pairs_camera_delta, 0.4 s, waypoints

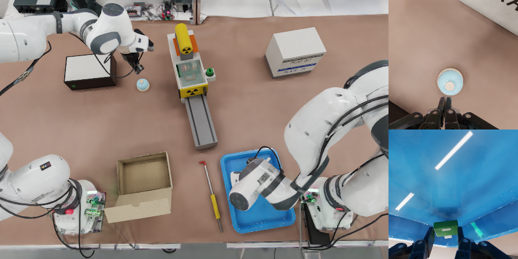R 316 151 1025, 51 -24 83, -73 -64 26, 33. L -271 -276 1095, 1 36 93, 68 68 -27, 0. Camera 1053, -1 -35 -94

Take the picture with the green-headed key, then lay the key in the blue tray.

R: position x=+0 y=-3 z=+3 rotation rx=+0.8 ry=-0.3 rz=+0.5 grip=-33 | L: position x=+1 y=+0 z=+0 rotation rx=+0.0 ry=+0.2 rz=-0.4 grip=-1
